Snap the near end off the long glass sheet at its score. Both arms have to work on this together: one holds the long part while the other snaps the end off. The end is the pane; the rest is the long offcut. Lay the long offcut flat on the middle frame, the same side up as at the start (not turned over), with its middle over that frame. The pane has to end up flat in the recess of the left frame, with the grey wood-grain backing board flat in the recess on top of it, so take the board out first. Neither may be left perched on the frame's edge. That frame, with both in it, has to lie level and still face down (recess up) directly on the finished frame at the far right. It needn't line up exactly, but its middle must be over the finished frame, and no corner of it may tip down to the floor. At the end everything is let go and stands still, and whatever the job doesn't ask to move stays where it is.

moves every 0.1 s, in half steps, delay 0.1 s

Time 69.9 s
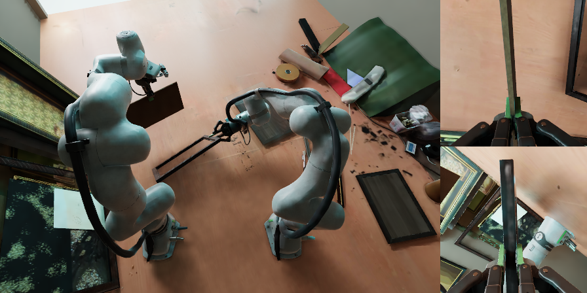C562 R491760403412522458545566440017e589657360 L416721435501600498554498416006e427631319

R541430509553510518490 L497490514504492502494
R543428512553510518490 L497490514504492502494
R543426512553510516490 L497488516504492502494
R543426512553510518490 L497490514504494502494
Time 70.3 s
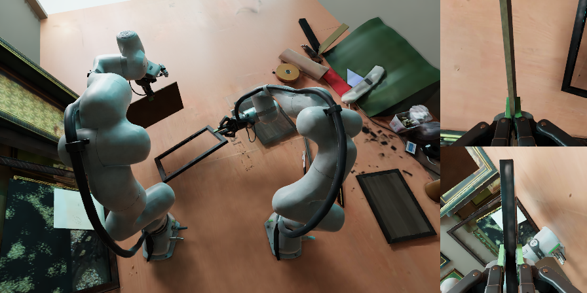C562 R498752407409524466537584459017e592650353 L416721436501600499555499417006e427631319

R545424512551508518490 L499490510
R551422514549508518490 L499492508
R557422517548508520490 L499492508
R545436510537508517490 L497492508
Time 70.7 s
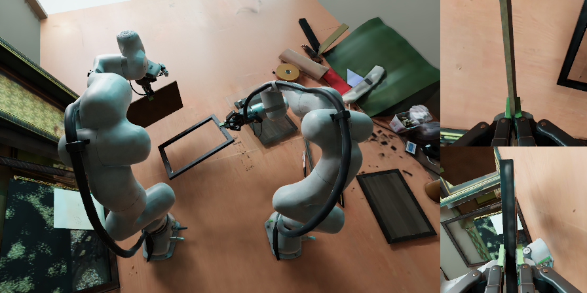C562 R505743412407526475531593482017e593644345 L416720436500600500556500417006e428631319

R553442510531508515490 L497494508
R559446513525508512490 L497494508
R569446520525510512490 L499494508
R553456512519508512490 L499494508
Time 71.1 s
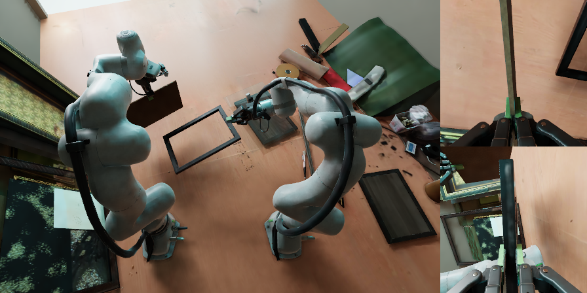C562 R516736417405525482526596498017e595640340 L416720436500600500556500417006e428631319

R557460513513508509490 L499494508
R561464515507508509490 L499494506
R572464522505508506490 L499494506
R559468517505506506490 L500494504
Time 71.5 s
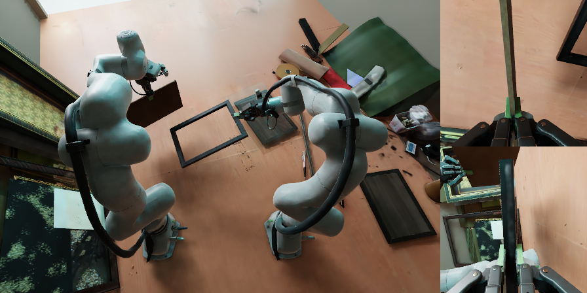C562 R524733420404525487525597501017e596639337 L416720437500600500557500418006e428631319

R563470519506504504490 L500494504
R567470520504504504490 L500496504
R576470522504504502490 L500496504
R561472517 L500496504
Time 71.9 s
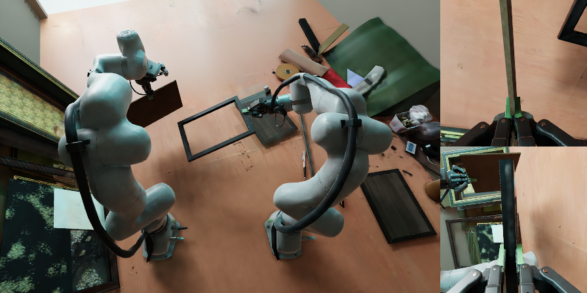C562 R534730425404525492525597502017e598639336 L416720437500600500557500418006e428631319

R565472519500504504490 L500496504
R566472522498504504490 L500496504
R572472526498504504490 L502496504
R560474521 L502498504
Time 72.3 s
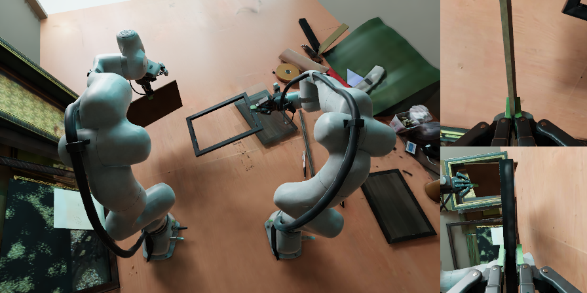C562 R546728429404527496527596502017e601639336 L416720437500600501557501418006e428631319

R552476520499502506490
R543480518
R539484515498500506490
R535484513498500506490
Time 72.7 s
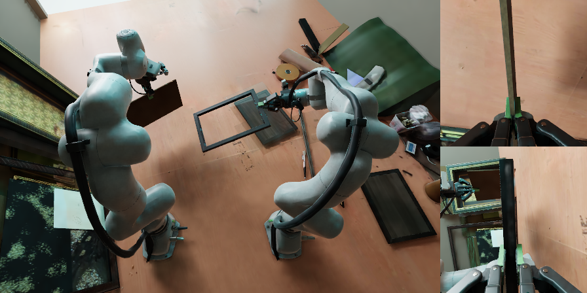C562 R553726432404528498528596501017e603640336 L416719437500600501557501418006e428631319

R529486512498500506490
R523486508498500506490
R519486508499498506490
R518486505499498508490
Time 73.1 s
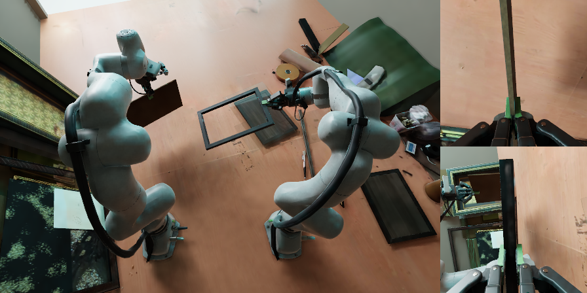C562 R558725434404529499529596501017e604640336 L416719437500600501557501418006e428631319

R518486505499498508490
R520486506497500508490
R514488503498498506490
R508488501498498506490
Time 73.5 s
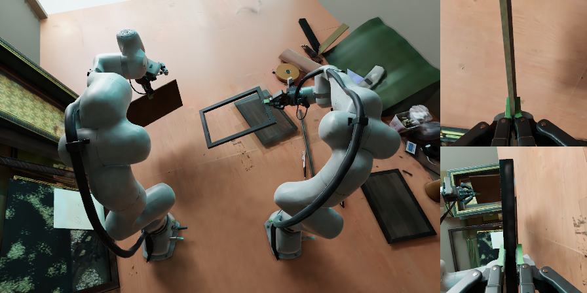C562 R560725436404529500529596501017e605641337 L416720437500600501557501418006e428632319

R504490498499498506490
R500490496499498508490
R500490496499498508490 L500498496
R500490496499498508490
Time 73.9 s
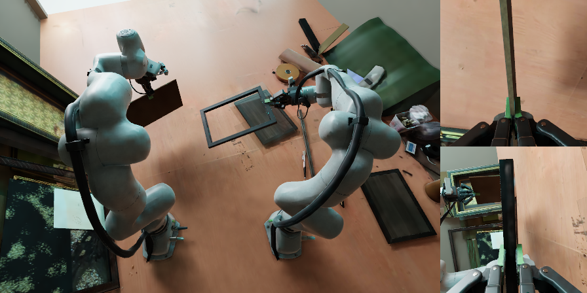C562 R561724436404529500529596500017e605641337 L416720438500600501557501418006e427632320

R500490496499498508490
R500490496499498508490
R502492498499498506490
R502494502
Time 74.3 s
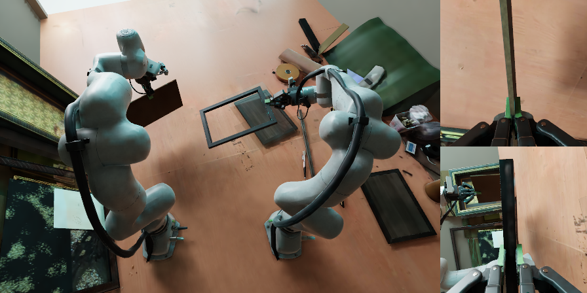C562 R561724435404528499528596500017e605641337 L416720437500600500557500418006e427632320

R500494504
R498496502
R496496502
R496496502
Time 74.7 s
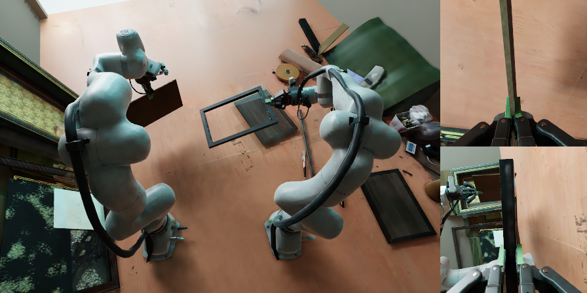C562 R562723435404527499527596500017e606641337 L416720437500600500557500418006e427632320

R496496502
R496496502
R496498502
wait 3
R527500508500506502490e508502499
R602504523500522504490e528508496
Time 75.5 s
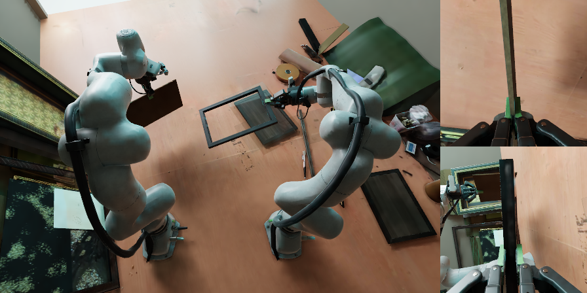C562 R561723435404526498526596500017e607642337 L416720437500600500557500418006e427632320

R716512532501544506490e559516489
R847522523501568510490e594526476
R786516512503556510490e580524481
R856524470505570510490e599532466
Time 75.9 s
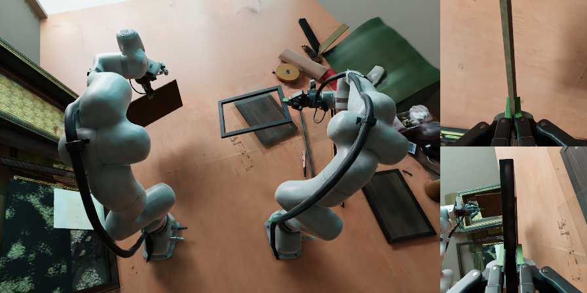C562 R593726439405526519525597494017e614643335 L416720437500600500557500418006e427632320

R731520473505546506490e564524479
R822528419508566505490e584530457
R726520437506546502490e559522469
R834530351506570501490e583532439
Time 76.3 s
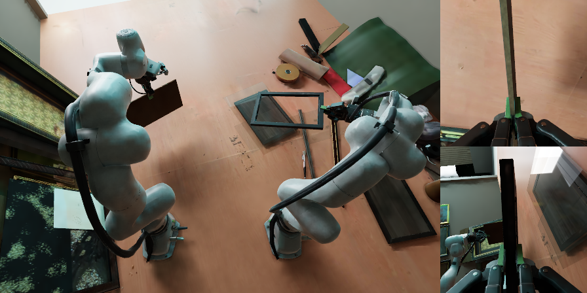C562 R640730430416523549519597487017e627647329 L416719437500600500557500418006e427632319

R739520382506550501490e560524455
R819530280506572497490e577534422
R721522334506552499490e555526442
R774530228502570494490e566534411
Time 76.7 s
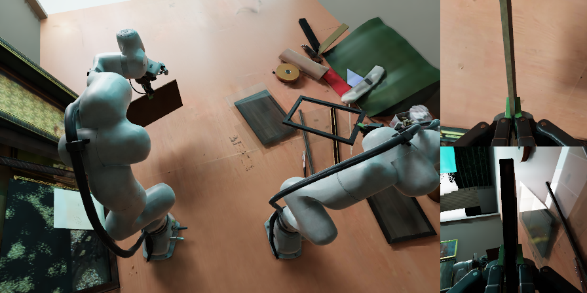C562 R685734405437523574514597482017e637651319 L416719437500600500557500418006e427632319

R683522301502550494490e543526437
R712526199501566490490e548532408
R640516285501546492490e534524435
R650520195497560490490e534530408
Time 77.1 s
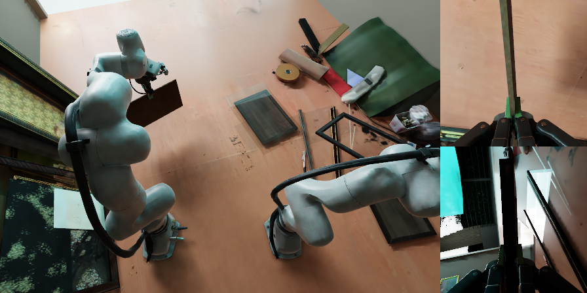C562 R719739365465525590510597477017e645655306 L416719437500600500557500418006e427632319

R596512287499540492490e523522436
R592514217495550490490e521528417
R558508308497534492490e515520445
R550508263495540490490e512522433
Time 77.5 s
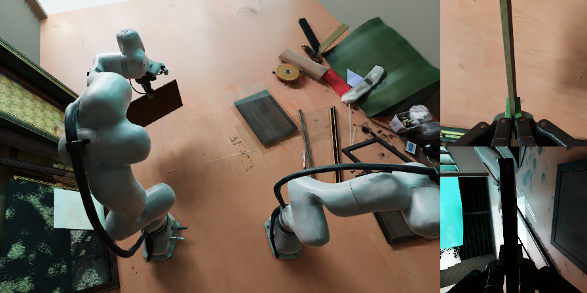C562 R735742323490528596506596472017e648658294 L416719437500600500557500418006e427632319

R533506268493538489490e508522432
R523504301493532491490e505518442
R513498375497520494490e503512464
R510496449499508494490
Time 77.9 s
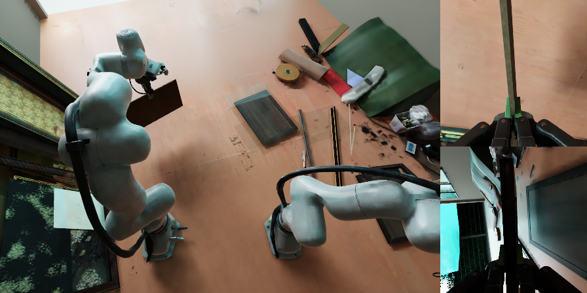C562 R739743289510532594502595468017e649660284 L416719437500600500557500418006e427632319

R512498497
R513498511
R511498507
R508496501
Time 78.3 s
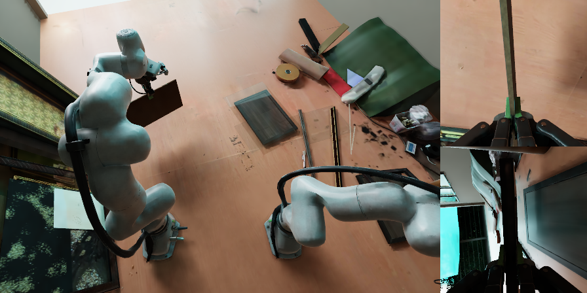C562 R739743286511532594502595468017e649661282 L416719437500600500557500418006e427632319

R508496497
R506496495
R506496495
R504510494
R502524496
R500536496
R500544496498504496490
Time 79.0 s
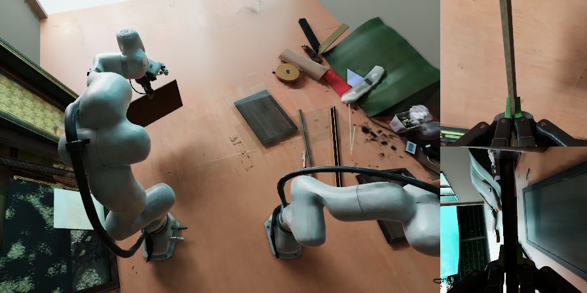C562 R739745287511532594502595468017e650662282 L416720437500600500557500418006e427632319

R500546496498504496490
R500546496497504494490
R500546496497504494490
R502546496495506494490
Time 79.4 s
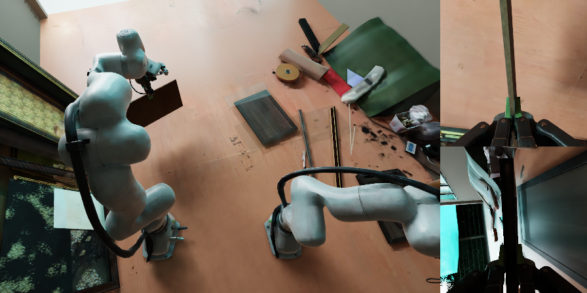C562 R737752287510532594502595468017e652665282 L416720437500600500557500418006e427632319

R504530500490494499522
R502518504486480503522
R501508508481468508522
R499504510479458512513
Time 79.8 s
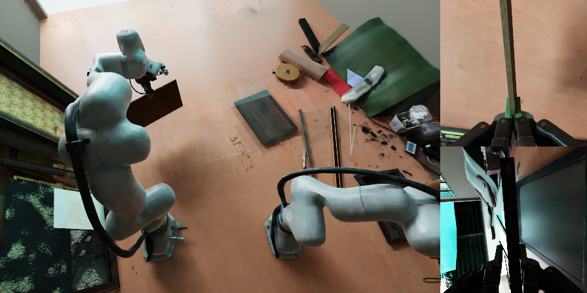C562 R736756288505533594503594467032e654668282 L416720437500600500557500418006e427632319

R502524502471468510508
R504548494463480505505
R503566488460490501500
R503576482454496496500
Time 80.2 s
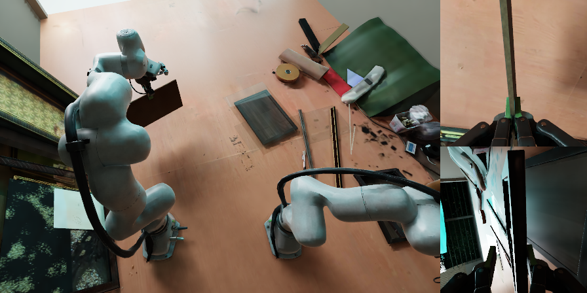C562 R736758290490542590505591458044e656671284 L416719437500600500557500418006e427632319

R504576480454498494500
R500574482454500492500
R496572482454500492500
R494570481455500490500
